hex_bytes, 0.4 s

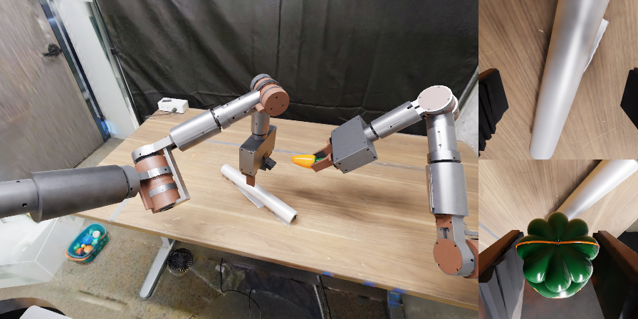R 221 419 486, -65 74 17, -25 0 -97, 36. L 57 498 516, 0 100 1, -50 1 -86, 72. Base. Head 14 40. Camera 592, 0 65 76, 100 0 0

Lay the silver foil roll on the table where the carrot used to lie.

8008008008008008008FC84980D8E88017FDA54007800800800800800
